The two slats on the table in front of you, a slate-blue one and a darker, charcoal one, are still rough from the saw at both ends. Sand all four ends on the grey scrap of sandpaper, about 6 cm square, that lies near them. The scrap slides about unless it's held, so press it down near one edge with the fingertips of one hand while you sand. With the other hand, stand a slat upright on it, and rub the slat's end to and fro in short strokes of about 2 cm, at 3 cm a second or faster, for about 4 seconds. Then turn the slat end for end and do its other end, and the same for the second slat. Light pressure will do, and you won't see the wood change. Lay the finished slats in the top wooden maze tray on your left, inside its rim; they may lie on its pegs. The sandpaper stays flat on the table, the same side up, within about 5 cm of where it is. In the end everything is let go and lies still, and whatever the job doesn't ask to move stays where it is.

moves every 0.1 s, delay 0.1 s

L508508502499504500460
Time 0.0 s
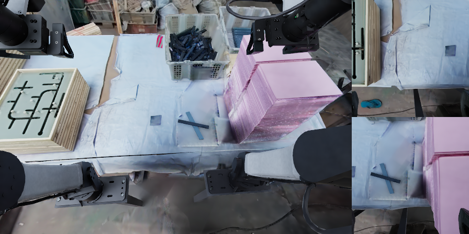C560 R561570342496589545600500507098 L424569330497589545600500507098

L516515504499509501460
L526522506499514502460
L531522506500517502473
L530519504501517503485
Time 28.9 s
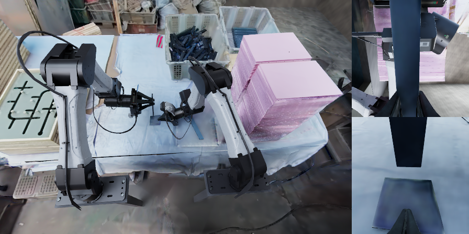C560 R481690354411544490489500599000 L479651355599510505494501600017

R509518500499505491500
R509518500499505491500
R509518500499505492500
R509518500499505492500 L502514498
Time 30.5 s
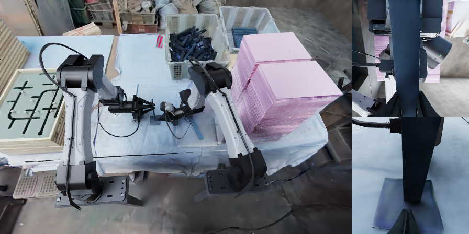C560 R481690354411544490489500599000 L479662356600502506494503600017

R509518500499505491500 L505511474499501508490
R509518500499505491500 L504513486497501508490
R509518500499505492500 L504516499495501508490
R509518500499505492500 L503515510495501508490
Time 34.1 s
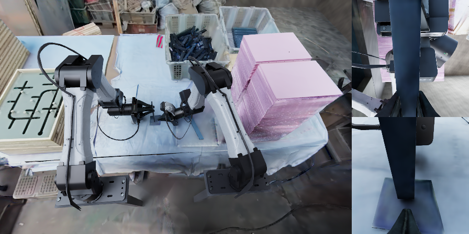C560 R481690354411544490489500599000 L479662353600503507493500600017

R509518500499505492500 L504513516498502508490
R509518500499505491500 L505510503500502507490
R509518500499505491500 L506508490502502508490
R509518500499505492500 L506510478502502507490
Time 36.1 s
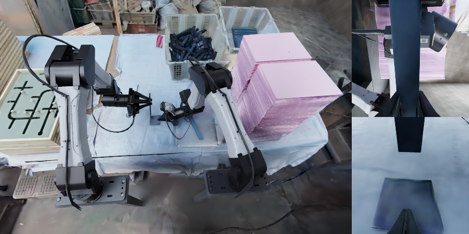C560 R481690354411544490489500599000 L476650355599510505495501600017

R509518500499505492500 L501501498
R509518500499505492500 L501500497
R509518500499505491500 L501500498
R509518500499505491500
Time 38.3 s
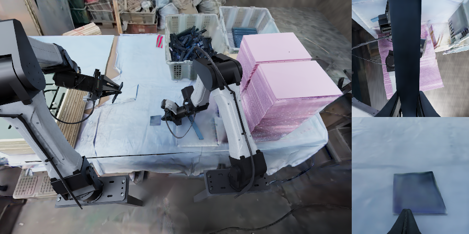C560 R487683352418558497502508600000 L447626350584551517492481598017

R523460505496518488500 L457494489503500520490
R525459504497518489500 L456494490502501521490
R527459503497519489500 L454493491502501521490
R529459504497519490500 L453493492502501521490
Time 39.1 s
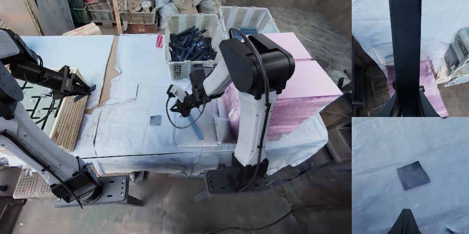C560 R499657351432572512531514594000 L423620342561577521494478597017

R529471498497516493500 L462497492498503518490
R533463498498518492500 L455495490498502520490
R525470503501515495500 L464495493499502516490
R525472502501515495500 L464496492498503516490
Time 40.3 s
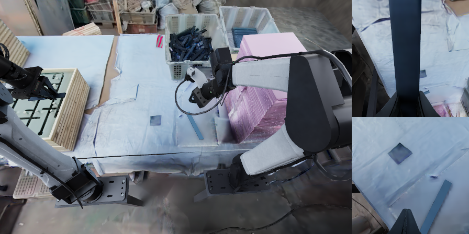C560 R518631345450583524563516576000 L396618334525596513505486599017

R528464506503516495500 L463501491493505517490
R532456505503518495500 L459502489492505519490
R524462510506514496500 L465502492494504515490
R525463509506514496500 L465504491493503514490
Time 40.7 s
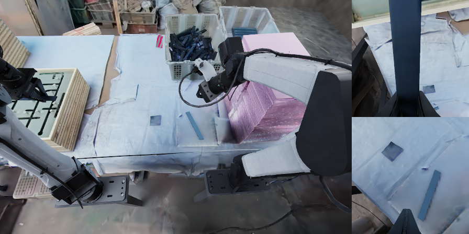C560 R524621345456585528572514568000 L388619331513599508509491599017

R529464503503516495500 L462505491493502514490
R533457503503518495500 L457506489492502514490
R526463507506514496500 L465506491493502511490
R526465506506514495500 L462513490493498507490
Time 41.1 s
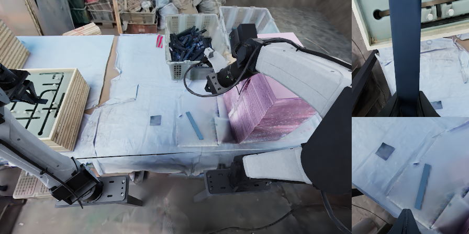C560 R530612345462587532579513560000 L380618329501600504510496599017

R529465501503516495500 L458519488494495504490
R533458501504518495500 L452524486495492502490
R527463504506515495500 L462520488495494502490
R528464503505515495500 L466525491496496502490
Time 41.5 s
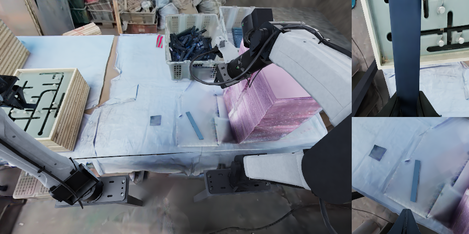C560 R536603344469588535586511550000 L369622325498600502503498600017

R530464499503516495500 L467530492497496502490
R535458499504518495500 L464538490496495501490
R528466501505515495500 L473532489495497500490
R528466500505515495500 L480536492495499500490
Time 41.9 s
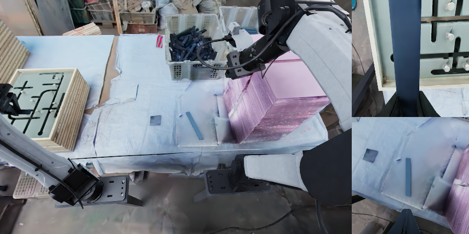C560 R543593344475589538592508539000 L361630323497600502496498600017

R530465496503516495500 L483540495496500501490
R533461497503518495500 L486548492495500500490
R528468499503515495500 L494547486493500497490
R525475499502514495500 L498544486493500496490
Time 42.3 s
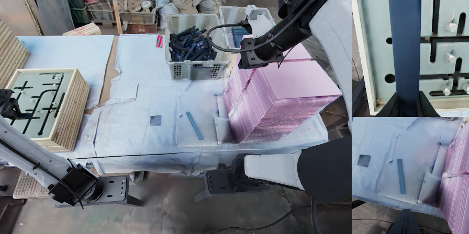C560 R550583343482589541596506528000 L356638324494600504494495600017

R524480498501513496500 L498539489494501497490
R523480498502513496500 L499538490494501498490
R521481498502511496500 L501536488494501497490
R519484498502510496500 L501533488494501497490
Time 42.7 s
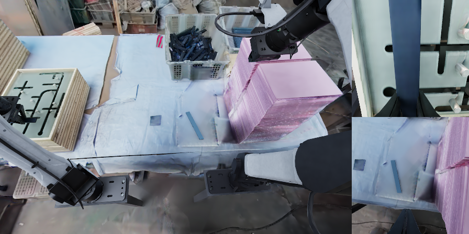C560 R554577342487590543598505520000 L355646323494600504493496600017

R518487498501509496500 L500530489494501497490
R516488498501509496500 L500528489494501498490
R516489498501508496500 L501528489494501498490
R516489497502508496500 L501527489494501497490
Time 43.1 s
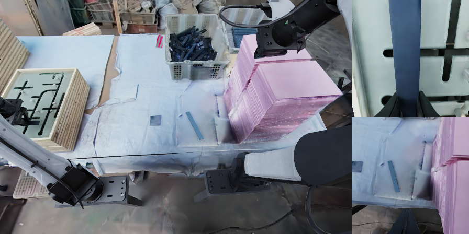C560 R556574342490590543599504516000 L355650323494600504493496600017

R516489497502508496500 L501527489494501497490
R514490497502507496500 L501525489494501498490
R512492498501507497500 L501522489494501498490
R511495497501506497500 L501520489494501498490
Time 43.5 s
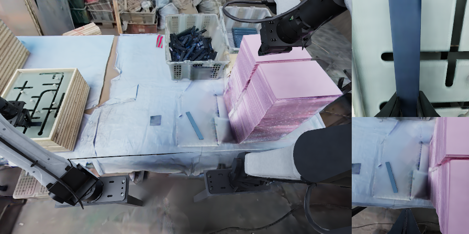C560 R558572342492590543599503513000 L355653323494600504493496600017

R511496498501506497500 L501519489494501498490
R510495497501505497500 L501519489494501498490
R510496497501505497500 L501519489494501497490
R508496498502504497500 L501515490495501498490
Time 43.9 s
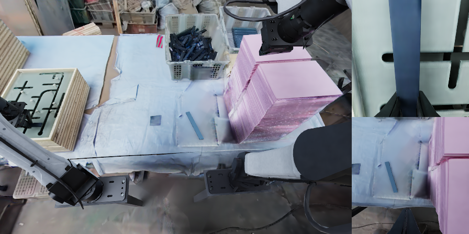C560 R559571342493590543599503511000 L355655323495600502493498600017

R505497498501503498500 L499508494497501499490
R503497498 L498501498
R501496498
R500496498
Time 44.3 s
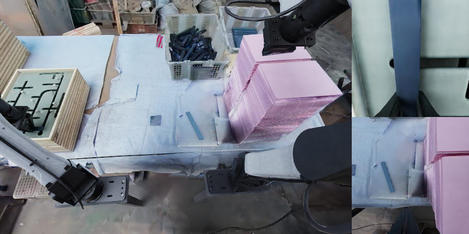C560 R561571342496590543600501508000 L355658320497600499494501600017

R499497499
L499498501
L498498502
L498498502
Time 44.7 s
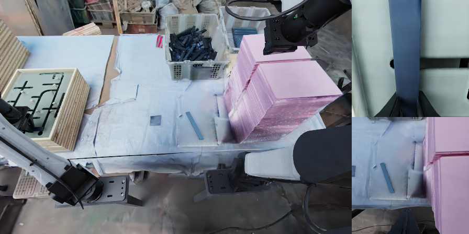C560 R561570342496590544600500508000 L355658320497600498494501600017

L498498502
L498498502
L499499501
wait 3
L500499500500500500514
L500499501500500500514
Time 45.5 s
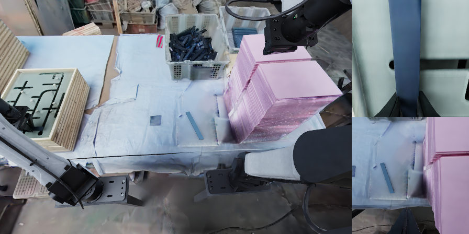C560 R561570342496590544600500508000 L355658321496600499494501600018

L500499501500500500511
hold
hold
hold
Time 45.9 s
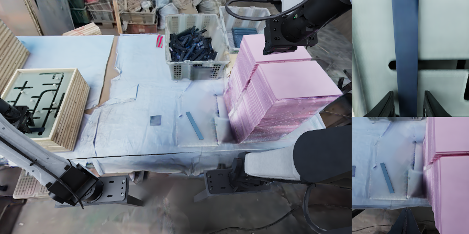C560 R561570342496590544600500508000 L355657321496600499494501600029

L502495500
L503489500
L509482502501502501500
L514474505501503502500
L525469506502504503500
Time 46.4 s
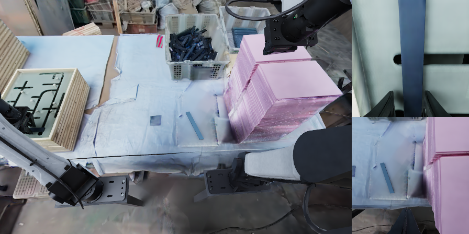C560 R561570342496590544600500508000 L356657320498600497494503600029

L537469507502505503500
L534477507501505502500
L536483506501504501517
L540487504500504501517
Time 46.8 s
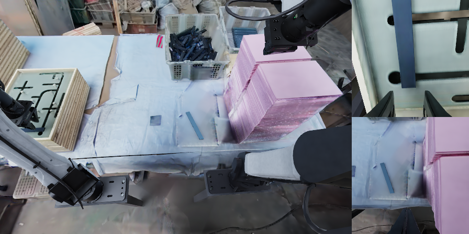C560 R561570342496590544600500508000 L365649322497600499500501600034

L548486504500505501509
L536486505501503501500
L534488504502504502500
L538490502501505502500
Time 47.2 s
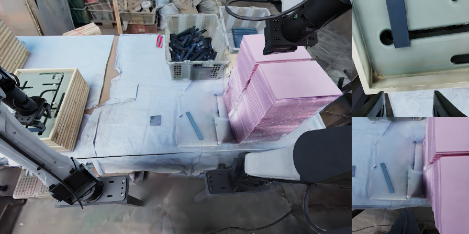C560 R561570342496590544600500508000 L377646323498600498505502600047

L547491504501507501500
L536491505502505502500
L535493504502505502500
L538495502502507502500
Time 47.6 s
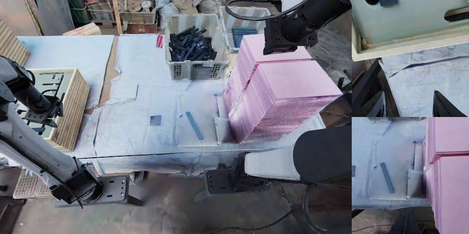C560 R561570342496590544600500508000 L389645324497600498513502599047

L546495503501509501500
L535495502501507501500
L534496502501507501500
L539497501501509501500
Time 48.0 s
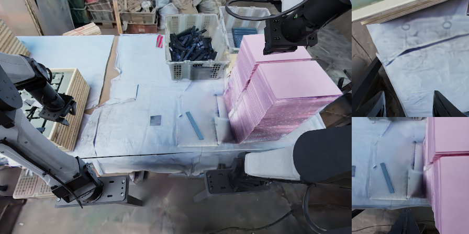C560 R561570342496590544600500508000 L400644326497600498522502597047

L547497502502512501500
L535497501502509502500
L534498500502509501500
L537499500502510501500
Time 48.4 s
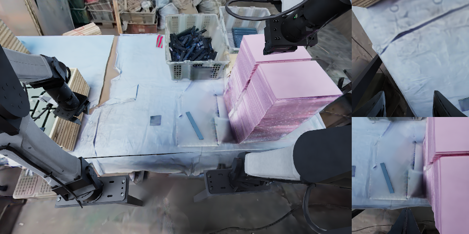C560 R561570342496590544600500508000 L412644327497600499534502594047

L545499501501513501500
L534499500502509501500
L533500499502509501500
L537500499501510501500
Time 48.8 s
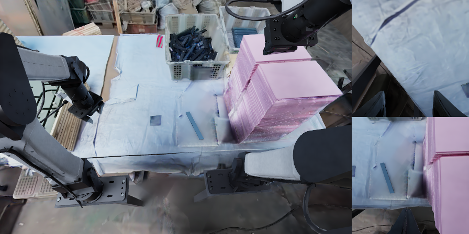C560 R561570342496590544600500508000 L424644329497600499547502588047

L545501500501514501500
L533500499502510501500
L531502498502509501500
L535503497501510501500
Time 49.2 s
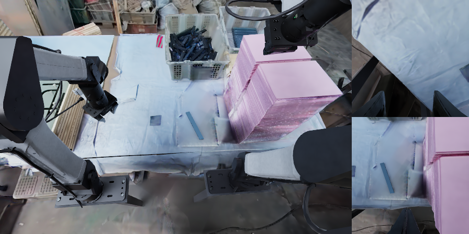C560 R561570342496590544600500508000 L436644330497600500559502581047

L543504498501513501500
L532504497500510501500
L531506498500509501500
L535507501500510501500
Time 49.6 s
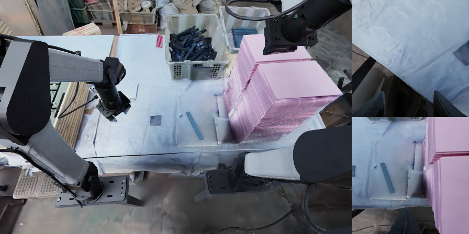C560 R561570342496590544600500508000 L447645331497600502569501572047

L543506504501512500500
L532503505502508500500
L532503506502507500500
L537504506501508500500
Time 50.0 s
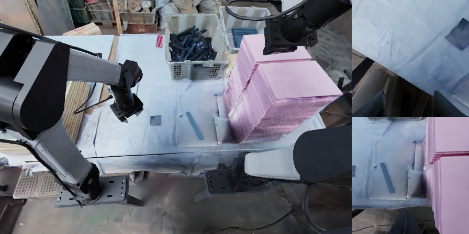C560 R561570342496590544600500508000 L458647331496600501578502563047

L545506506501511500500
L534504504501508500500
L533505503502506500500
L536506504502506500500
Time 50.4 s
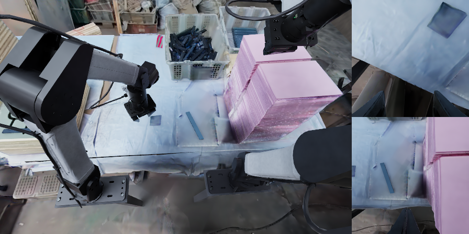C560 R561570342496590544600500508000 L470649333496600501584502554047

L544507504501508500500
L534505503501506500500
L533506503501505500500
L536507503501505500500
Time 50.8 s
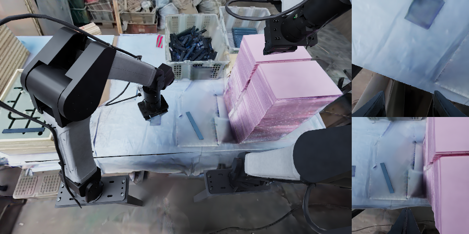C560 R561570342496590544600500508000 L482651335497600502588502547047

L543509502501506500500
L532507500501505501500
L531508499500503501500
L534509501500503501500
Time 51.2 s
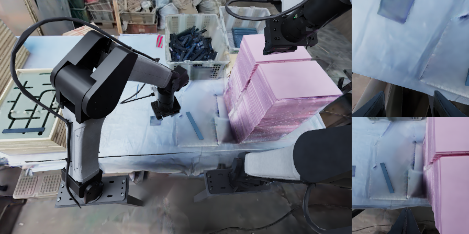C560 R561570342496590544600500508000 L493653337498600503591501540047

L542512501500504501500
L532509499500503501500
L532510499501502501500
L534511500501502501500
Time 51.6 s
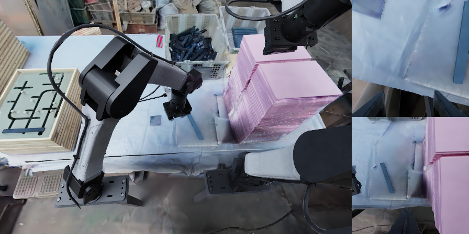C560 R561570342496590544600500508000 L505657338498600503593501536047

L541514501
L531512498
L529514498500501501500
L531516500
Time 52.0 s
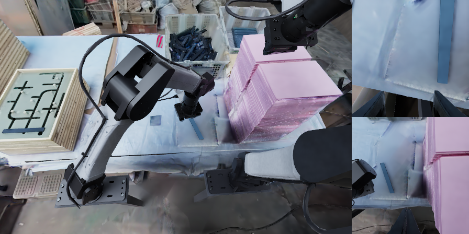C560 R561570342496590544600500508000 L516660339498600503594501534047

L536519500
L530517496
L522517495501498501500
L517517497501497500500
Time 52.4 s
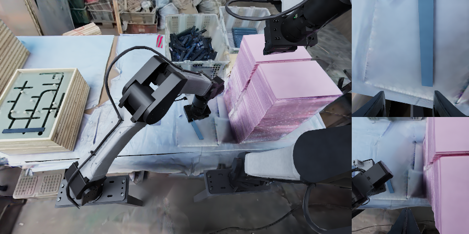C560 R561570342496590544600500508000 L526666341497600503594501533047

L514518497501497501500
L512517496
L512514496501498501500
L511511496
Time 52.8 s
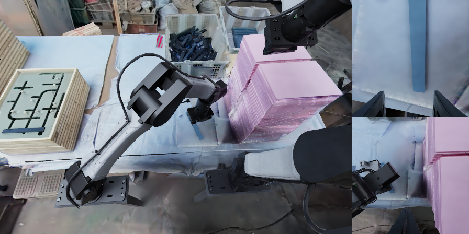C560 R561570342496590544600500508000 L529671341497600503593501536047

L509510496
L508510496500498501500
L508510495
L508510495
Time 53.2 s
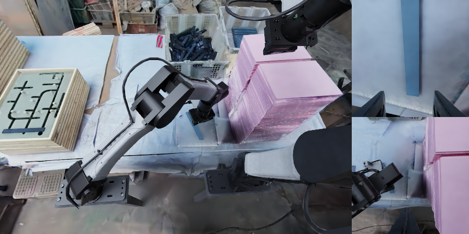C560 R561570342496590544600500508000 L532673342498600504593501537047

L506508493
L505506493
L504504493
L503503494
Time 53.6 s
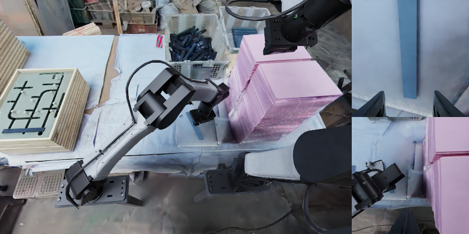C560 R561570342496590544600500508000 L533675342498600504592501538047

L503503493
L503504493
L502503494
L500503497
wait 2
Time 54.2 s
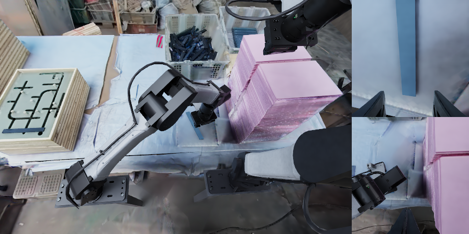C560 R561570342496590544600500508000 L534675340497600503593502538047

hold
hold
L497514499
L495525498
L493527497
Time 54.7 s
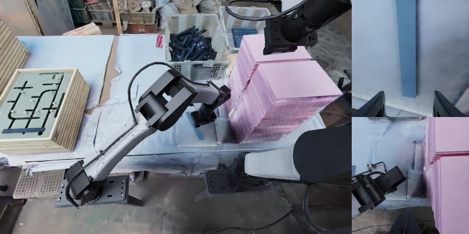C560 R561570342496590544600500508000 L534677341497600504593501538047

L490528494499499502500
L492525496
L493522497
L493520496
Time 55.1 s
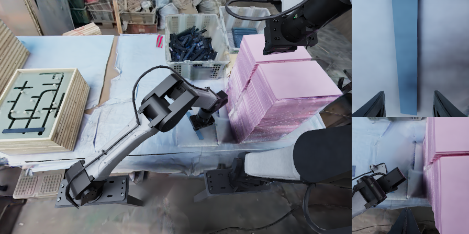C560 R561570342496590544600500508000 L533684340497600505592501538047

L493517496
L494512497
L495511497
L495512497
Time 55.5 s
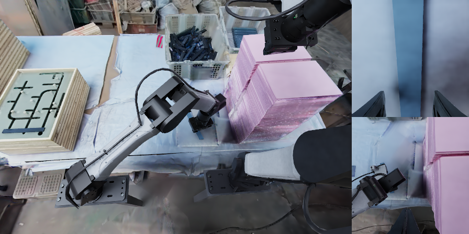C560 R561570342496590544600500508000 L533688340497600505592501538047

L495513498
L496513498
L497510499
L498506500
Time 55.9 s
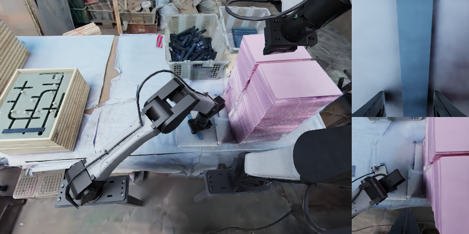C560 R561570342496590544600500508000 L532691339496600504592502538047

L498506500
L498506500
L498506500
L498506500
L498506500
L498506500
L498506500
L498504500
L498501500
L498501500500500500460
L498501500500500500460
L498502500500500500476
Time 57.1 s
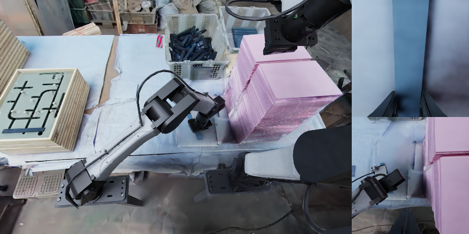C560 R561570342496590544600500508000 L532691339496600504592502538023

L498501500500500500480
L498501500500500500480
L498501500500500500480
L495492500
